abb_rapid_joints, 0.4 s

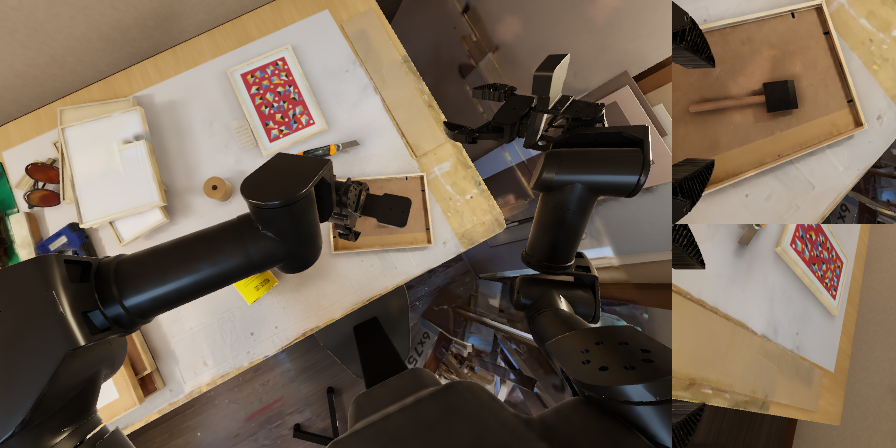R joints -2 -25 -30 -118 11 57 67, 482 -429 146, 75 32 -57, 40 -92 1, 105. L joints 81 165 74 -107 39 39 -48, 342 -109 118, -15 -29 -95, -78 63 -7, 79. Camera 286 -19 701, 10 -5 -99, -42 -91 0
T_ROB_R: MoveAbsJ [-1.6,-25.0,-29.9,-118.1,10.8,56.8,66.8], vmax, fine, tool0;
T_ROB_R: g_MoveTo 105.2;
T_ROB_L: MoveAbsJ [80.9,164.9,74.4,-106.9,38.9,39.3,-47.7], vmax, fine, tool0;
T_ROB_L: g_MoveTo 78.8;

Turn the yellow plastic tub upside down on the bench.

T_ROB_L: MoveAbsJ [79.7,155.0,70.8,-108.3,34.2,25.5,-54.7], vmax, fine, tool0;
T_ROB_L: g_MoveTo 104.9;
